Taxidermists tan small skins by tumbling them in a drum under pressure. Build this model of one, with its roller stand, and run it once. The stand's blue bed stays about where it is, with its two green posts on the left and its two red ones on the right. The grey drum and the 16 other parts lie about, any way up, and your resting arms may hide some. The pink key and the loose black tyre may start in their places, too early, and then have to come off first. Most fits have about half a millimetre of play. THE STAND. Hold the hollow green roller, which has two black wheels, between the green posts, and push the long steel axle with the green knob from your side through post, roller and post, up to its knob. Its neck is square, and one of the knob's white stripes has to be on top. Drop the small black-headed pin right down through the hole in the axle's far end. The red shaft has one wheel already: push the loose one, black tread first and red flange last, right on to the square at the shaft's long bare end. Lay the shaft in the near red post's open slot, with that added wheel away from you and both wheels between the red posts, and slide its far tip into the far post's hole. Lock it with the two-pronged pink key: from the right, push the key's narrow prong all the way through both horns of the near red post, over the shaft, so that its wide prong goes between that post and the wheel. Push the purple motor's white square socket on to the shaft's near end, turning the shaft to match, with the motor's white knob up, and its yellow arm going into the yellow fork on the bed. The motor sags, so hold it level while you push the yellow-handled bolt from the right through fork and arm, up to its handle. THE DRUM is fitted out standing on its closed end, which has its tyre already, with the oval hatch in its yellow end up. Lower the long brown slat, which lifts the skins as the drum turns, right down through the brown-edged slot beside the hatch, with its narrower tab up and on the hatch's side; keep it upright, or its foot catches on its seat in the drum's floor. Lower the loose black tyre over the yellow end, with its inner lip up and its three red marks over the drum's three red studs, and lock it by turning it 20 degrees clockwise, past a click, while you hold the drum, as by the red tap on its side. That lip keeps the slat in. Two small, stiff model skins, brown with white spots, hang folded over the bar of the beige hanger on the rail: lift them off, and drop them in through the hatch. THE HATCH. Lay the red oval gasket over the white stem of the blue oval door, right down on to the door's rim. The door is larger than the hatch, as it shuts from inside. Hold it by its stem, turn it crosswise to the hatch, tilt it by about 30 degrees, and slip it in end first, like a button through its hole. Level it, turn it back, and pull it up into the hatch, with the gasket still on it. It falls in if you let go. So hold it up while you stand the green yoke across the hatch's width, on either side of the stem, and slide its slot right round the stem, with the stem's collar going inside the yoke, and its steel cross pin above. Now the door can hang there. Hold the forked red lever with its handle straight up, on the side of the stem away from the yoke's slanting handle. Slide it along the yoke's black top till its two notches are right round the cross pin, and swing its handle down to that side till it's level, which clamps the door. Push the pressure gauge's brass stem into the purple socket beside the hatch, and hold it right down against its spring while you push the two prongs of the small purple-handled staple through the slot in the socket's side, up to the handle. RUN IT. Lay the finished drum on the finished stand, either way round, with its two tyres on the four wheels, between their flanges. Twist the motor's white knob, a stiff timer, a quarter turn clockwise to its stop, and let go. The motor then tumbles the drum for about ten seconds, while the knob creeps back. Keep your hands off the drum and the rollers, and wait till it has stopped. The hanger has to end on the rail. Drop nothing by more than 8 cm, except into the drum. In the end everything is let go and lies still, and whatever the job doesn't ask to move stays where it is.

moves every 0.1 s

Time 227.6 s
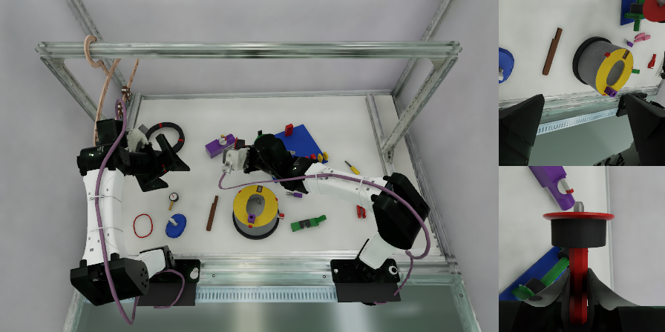C559 R494692387442549566510424565018 L439678356538579548582447523088

L451500506536517551500
L456496507531514547500
L461492507527512543500
L471492505521509533500
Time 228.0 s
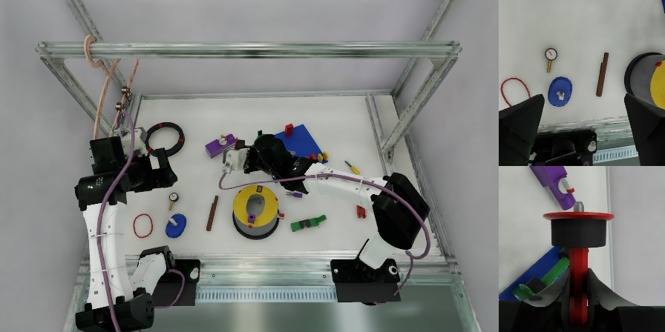C559 R494693387442549566510424565018 L429676353515573567598480501088

L479493504515507525500
L485496506510504516500
L490497508506503511500
L492500510504502508500
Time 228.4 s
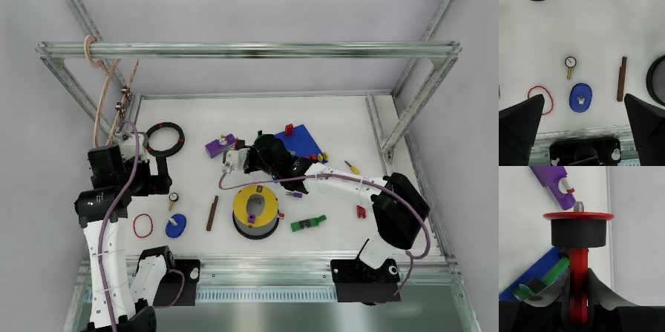C559 R494693387442549566510424565018 L427675352508569572600493495088

L493500510503501506500
L494500510503501506500
L494499510503501505500
L495499509503501504500
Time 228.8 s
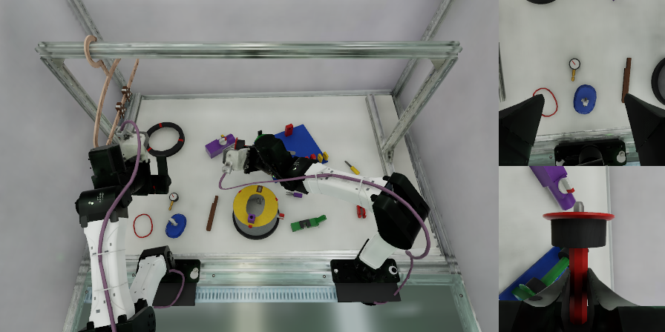C559 R494693387442549566510424565018 L426675352507568573600496494088

L496499507502500503500
L498500504
hold
hold
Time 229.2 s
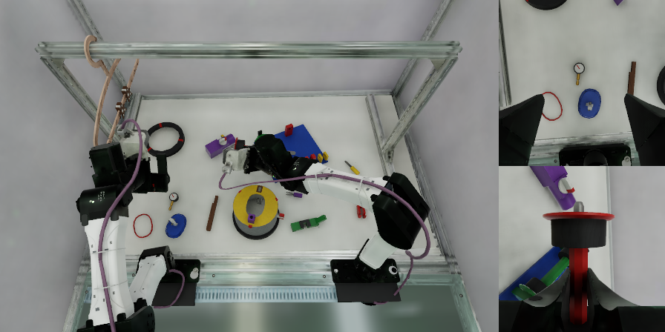C559 R494693387442549566510424565018 L425675354505567574600499494088

hold
hold
R508506504491505501490
R516512508483511502490
R529511520474520508490
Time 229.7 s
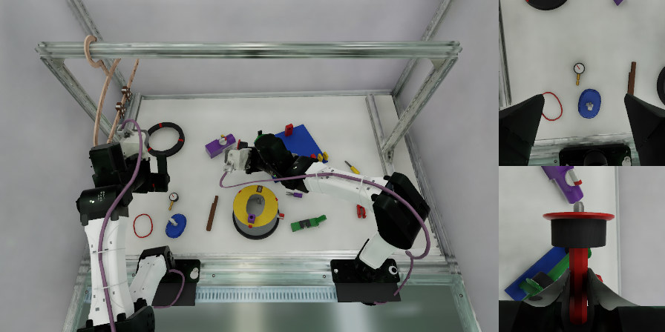C559 R497695387446554564512430570018 L425675354505567574600499494088

R537505535469529514490
R543506546466536520490
R547514547464540523490
R549529542464541524490
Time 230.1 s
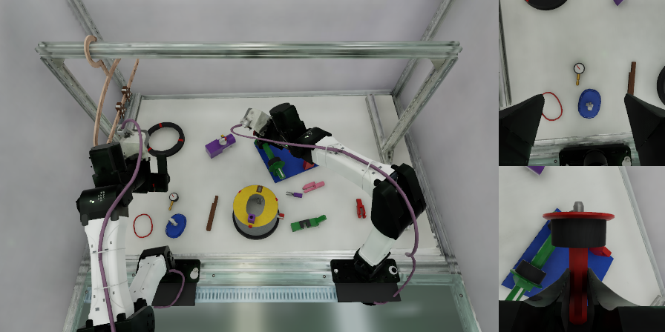C559 R513692404459562567550454573018 L425675354505567574600499494088

R550537538465541526490
R547542532469538525490
R543543529473536524490
R533536524480529520490
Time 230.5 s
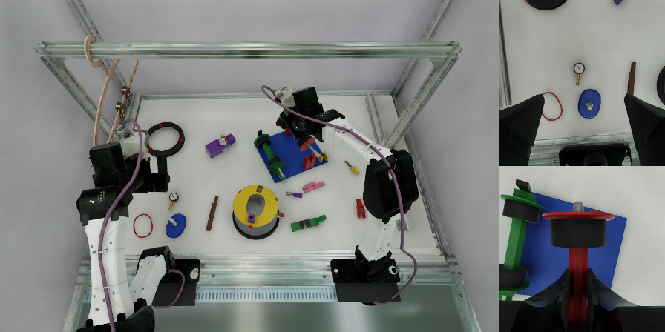C559 R532704415472573563583485554018 L425675354505567574600499494088

R524529522485523517490
R512526515490515512490
R504525509493508508490
R496519505496503505490
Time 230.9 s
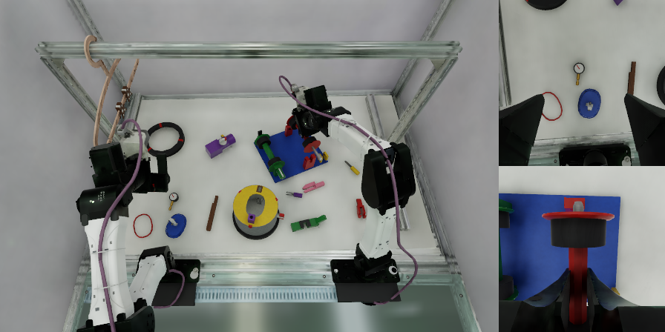C559 R539710419476576560591496540018 L425675354505567574600499494088

R494515504497501504490
R494513504498500503490
R494514503498500503490
R494514503498500503490
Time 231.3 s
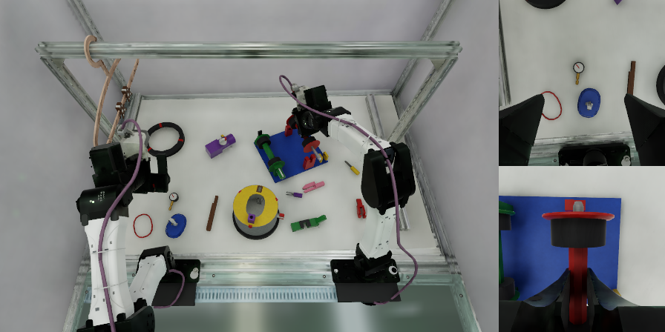C559 R539710419476576561592497540018 L425675354505567574600499494088

R494514502497500502490
R495514501497500502490
R497510500
R498502501
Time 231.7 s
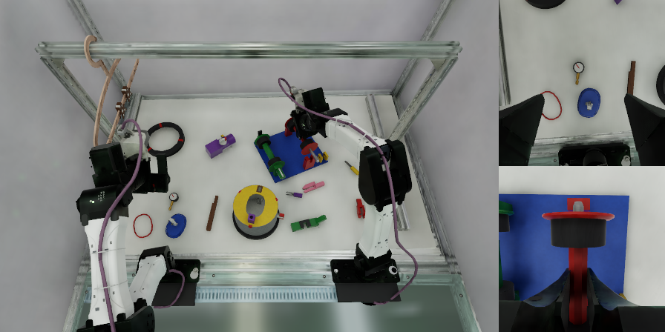C559 R538715419475577558592500540018 L425675354505567574600499494088

R499497501
R499496501
R500497501
R500497501
R501497501
R501497500
R501497500
R500497500
R500497500
R500497500
R501497500
R501497500
R501497500
R500497500
R500498500
R500498500
R501501500
R501503499
R501503499
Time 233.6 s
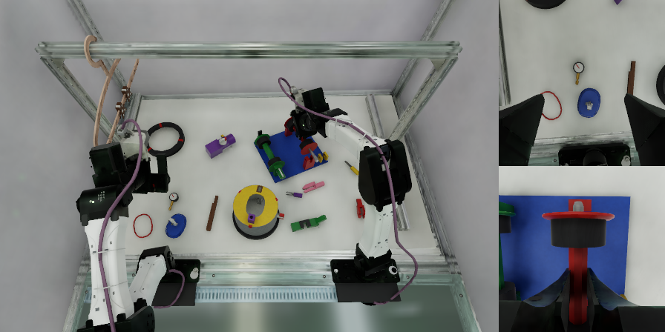C559 R537715420474577559592501540018 L425675354505567574600499494088

R501506499
R501509498
R501509498
R501510497
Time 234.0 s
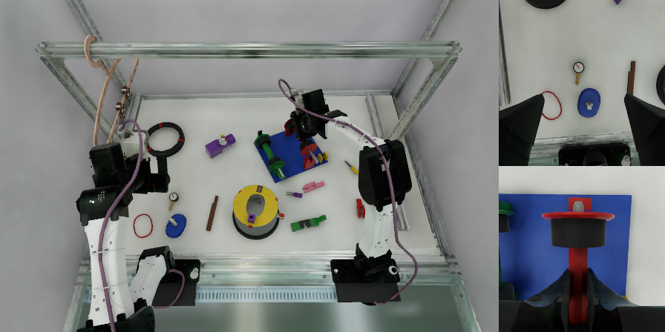C559 R538716419474577559592501540018 L425675354505567574600499494088

R501510498
R501510498
R501510498
R501510498
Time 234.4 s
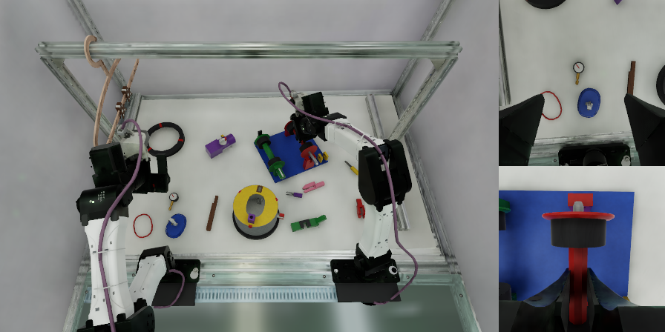C559 R538718419474577559592501540018 L425675354505567574600499494088

R501510498
R501511499
R501511499
R500511500
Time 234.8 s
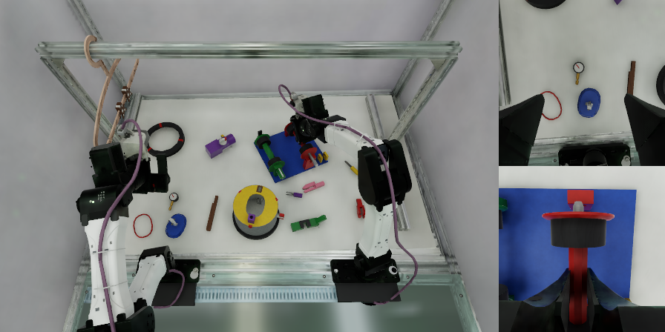C559 R538720418474577559592500540018 L425675354505567574600499494088

R501513500
R501514500
R501515499
R501517499
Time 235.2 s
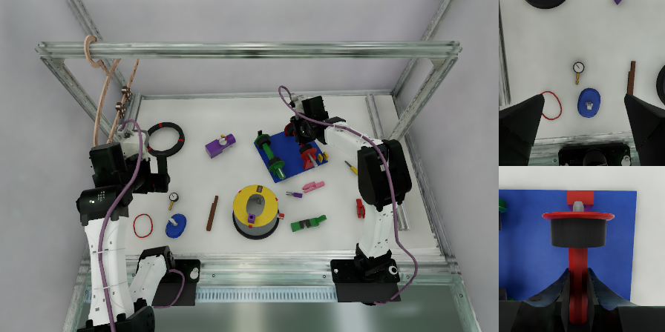C559 R538721419474576560592500540018 L425675354505567574600499494088

R501519499
R501520498
R501522498
R501524498
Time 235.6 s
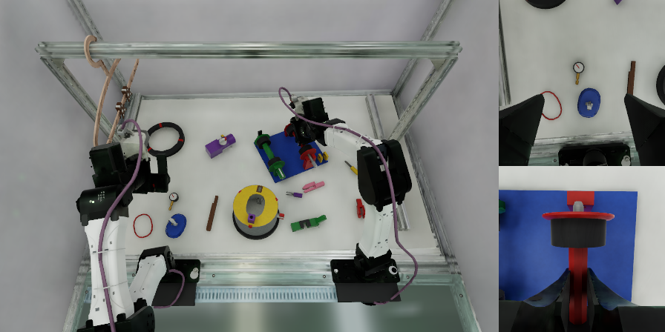C559 R538722419473575561592500540018 L425675354505567574600499494088

R501524498
R501524498
R501524497497500499490
R501523496497500499490
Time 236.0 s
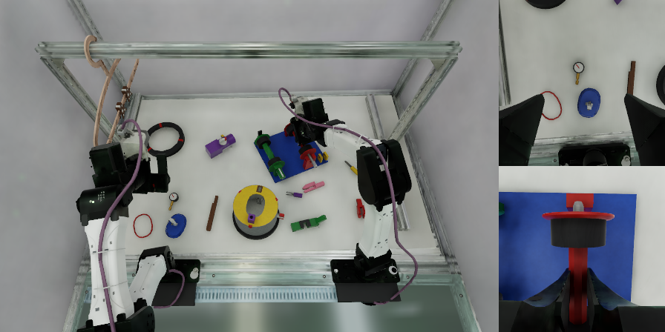C559 R538722419473574562592500540018 L425675354505567574600499494088

R501523496496500499490
R501522495496500499490
R501521496496500500490
R501519495496500500490
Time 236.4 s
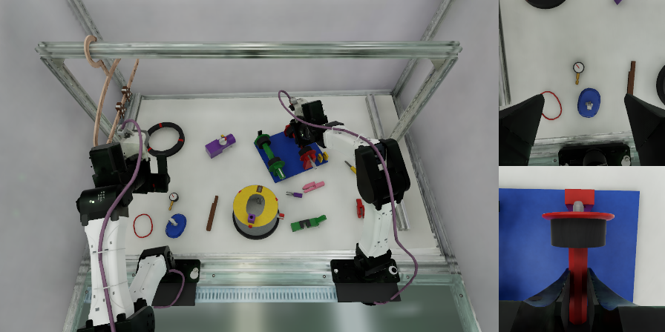C559 R538725419474574561592499540018 L425675354505567574600499494088

R501513496
R500500500500500500490
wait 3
R500495500
R500490500
R501486498496500499490
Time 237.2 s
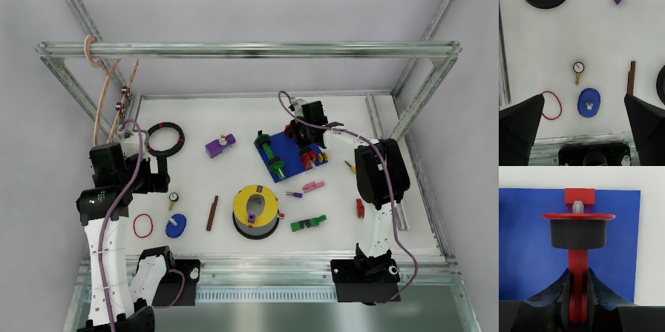C559 R538725419473574561592500540018 L425675354505567574600499494088

R502482496492501498490
R502482497492501498490
R501483498495501499490
R501486498
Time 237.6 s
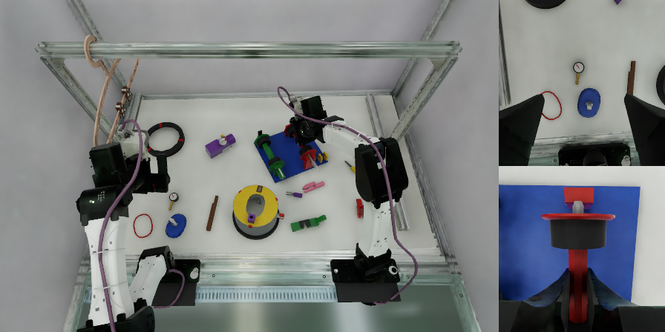C559 R538724419475579557592500540018 L425675354505567574600499494088

R502489498
R501488500
R500487501
R500488501
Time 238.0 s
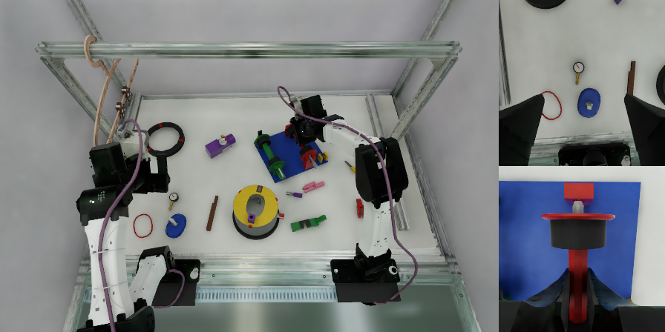C559 R538723418476580556592501540018 L425675354505567574600499494088

R500490501
R500492501
R500494501
R500494501
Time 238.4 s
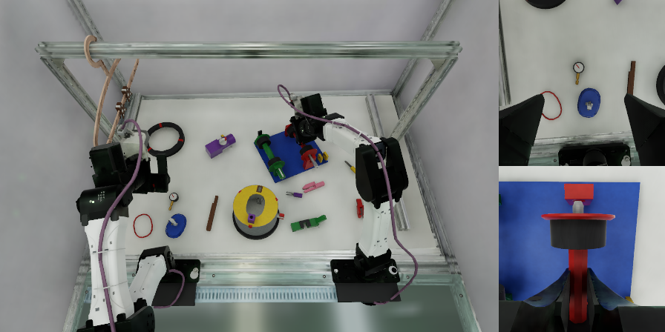C559 R538722418476580555592501539018 L425675354505567574600499494088

R500495501
R500495501
R500495501
R500495501
R500495501
R500495501
R500495501
R500496501
R500497501
hold
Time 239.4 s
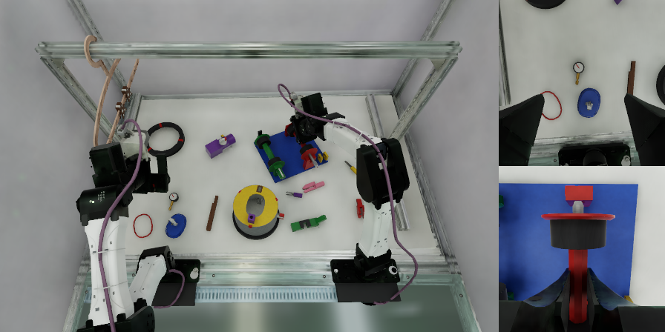C559 R538721418475579556592501539018 L425675354505567574600499494088

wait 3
R500498501
R499496502
R499493503
R499491503
R499490503
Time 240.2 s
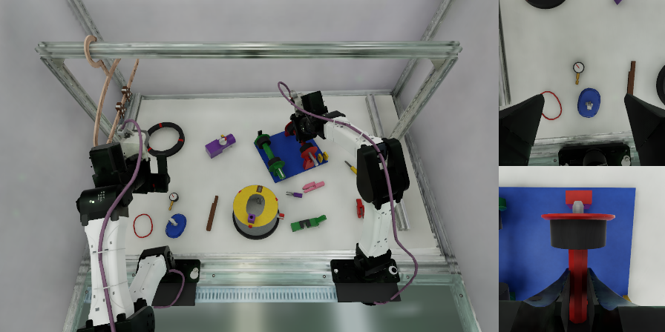C559 R538719419475579556592501539018 L425675354505567574600499494088

R499492502
R500498500
R500503499
R501506498
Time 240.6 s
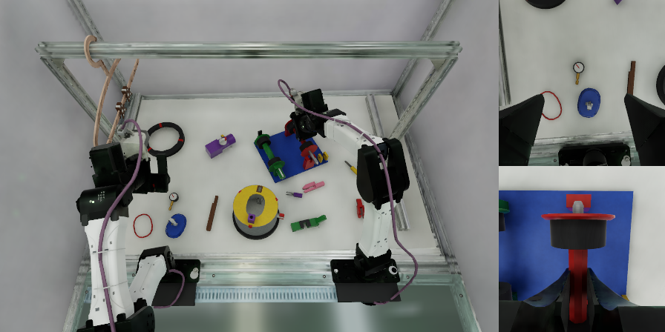C559 R538718419475579556592501539018 L425675354505567574600499494088

R501509498
R501512497
R501513497
R501516497
R501518497
R501518498
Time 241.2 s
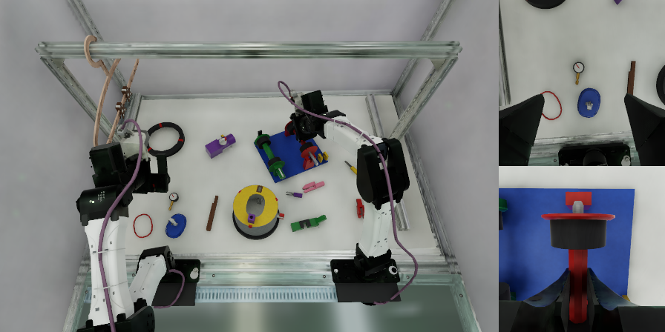C559 R538719419475579556592501539018 L425675354505567574600499494088

R501519498
R501520499
R500520499
R500522498
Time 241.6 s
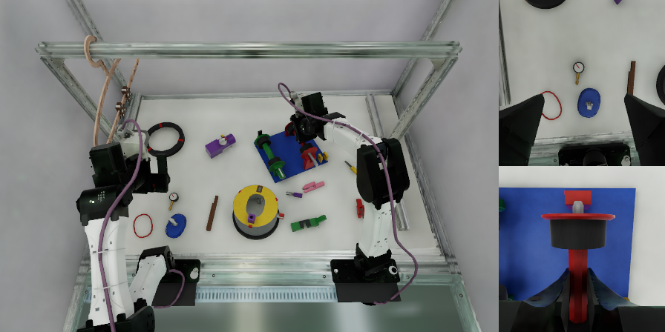C559 R538720419475578557592501539018 L425675354505567574600499494088

R500524498
R500525498
R500526497
R500527498
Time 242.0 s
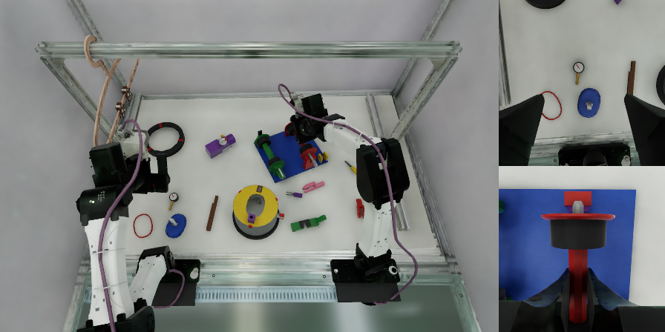C559 R538721419475578558592501539018 L425675354505567574600499494088

R501529497497500499490
R501528496497500499490
R501527496496500499490
R501527496496500499490
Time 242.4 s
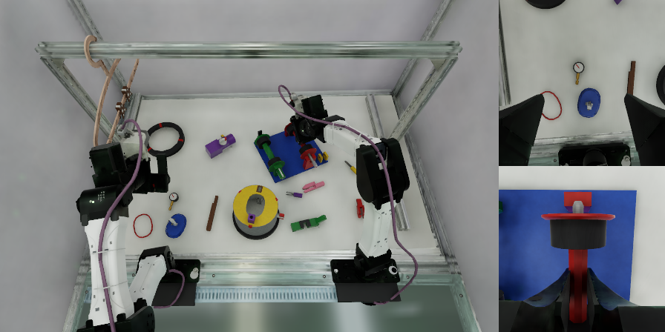C559 R538722419475577559592501539018 L425675354505567574600499494088

R501526496496500499490
R501526496496500499490
R501526496496500499490
R501525495496499499490
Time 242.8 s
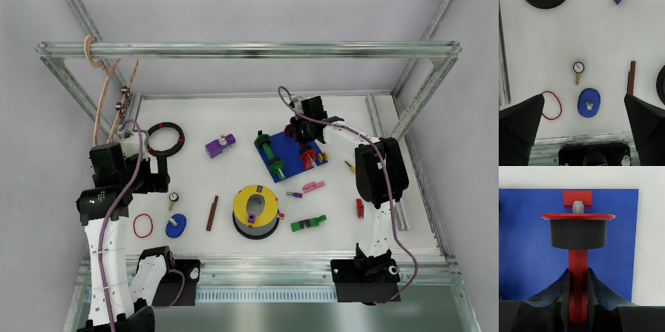C559 R538723419475577558592501539018 L425675354505567574600499494088

R501519496496499499490
R501512497
R500500500500500500490
R500500500
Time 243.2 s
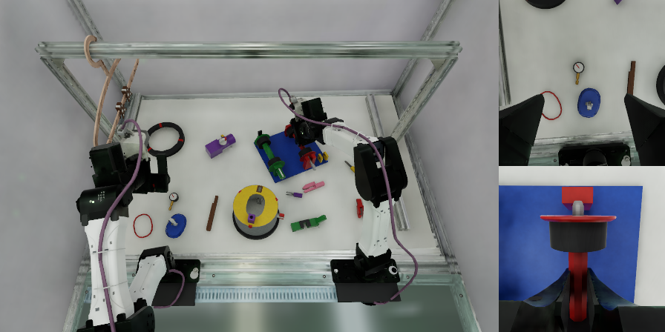C559 R538726419474578557592502539018 L425675354505567574600499494088

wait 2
R501500497
R502500495
R502502494498500499490
R502504494495500498490
R502505493492500497490
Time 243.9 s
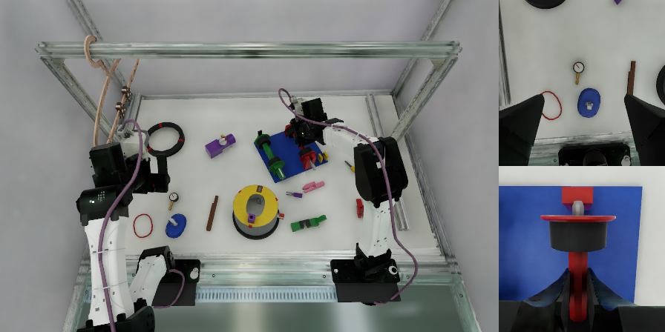C559 R538726419474577558592502539018 L425675354505567574600499494088

R502506493490500496490
R503508492488500495490
R503509491487499495490
R503509491490499495490
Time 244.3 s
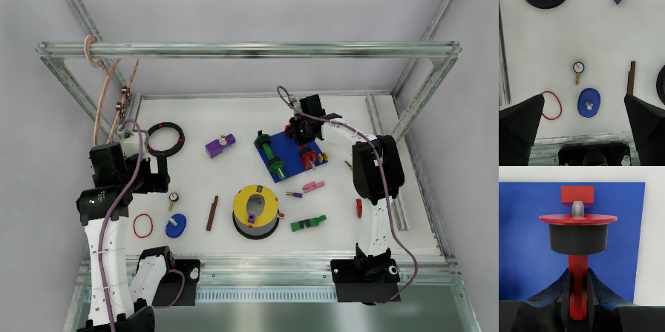C559 R538726419475581553592502539018 L425675354505567574600499494088

R503508491492499496490
R503508491494500497490
R503508492494500497490
R503508492494500497490
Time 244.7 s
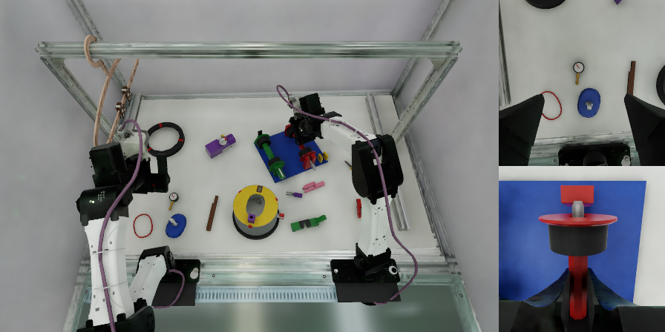C559 R538726419476582551592502539018 L425675354505567574600499494088

R503508492494500497490
R503508492495500497490
R503508492496500497490
R503508492496500498490
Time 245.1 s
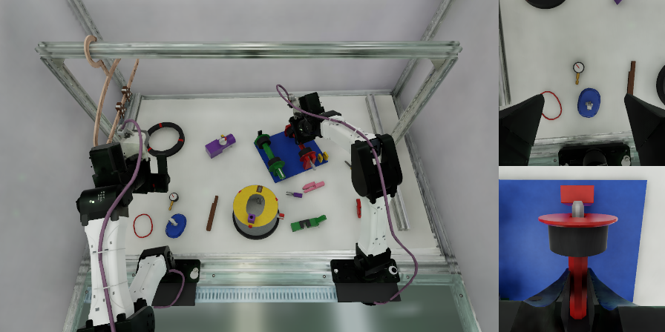C559 R538726419476583550592503539018 L425675354505567574600499494088

R503508492496500498490
R503508492496500498490
R502507492496499498490
R502507492496499498490
R502507492496499498490
R502507492496500498490
R502508492496500498490
R502507492496500498490
R503507492496500498490
R503507492496500498490
R503507492496500498490
R504507491496500498490
R504506489497500499490
R504508488494500498490
R504509488492499497490
R504510487489499496490
R504511487488499495490
R504513486487499495490
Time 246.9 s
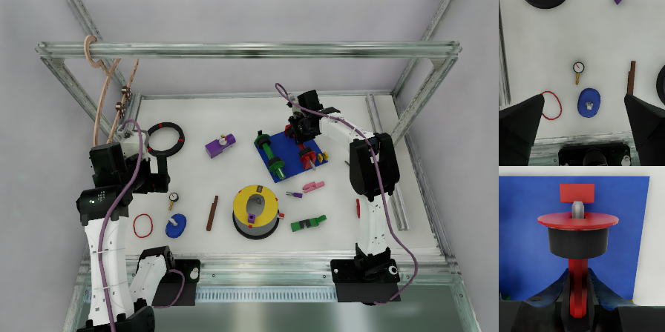C559 R538726419478586546592503539018 L425675354505567574600499494088

R504514486487499495490
R505513486489499496490
R505513486491499496490
R505513486493499497490
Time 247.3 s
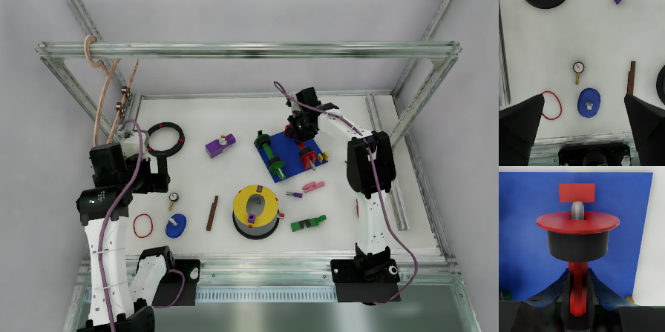C559 R538726419479588542592503539018 L425675354505567574600499494088

R504513486493499497490
R504513486493499497490
R504513486493499497490
R504513486493499497490
R505513486493499497490
R505513486493499497490
R505513486493499497490
R504513486493499497490
R504513486493499497490
R504513486493499497490
R505513486493499497490
R505513486494499497490
R505513486494499497490
R504513486494499497490
R504513486494499497490
R505512485494499497490
R506511484494499498490
R506513483492499497490
R506515483490499495490
R506516482488499494490
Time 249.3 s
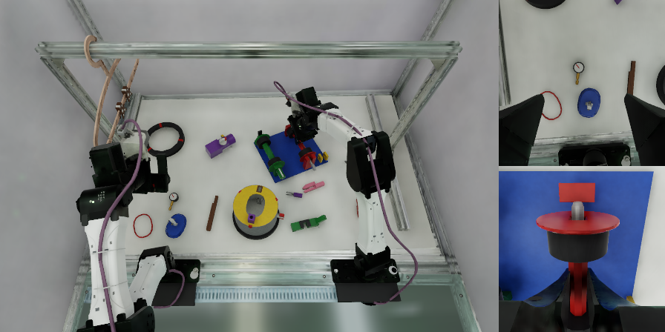C559 R538726419479589541592503539018 L425675354505567574600499494089

R506517482486499493490
R507518481485499493490
R507511484487499493490
R507504484490499495490
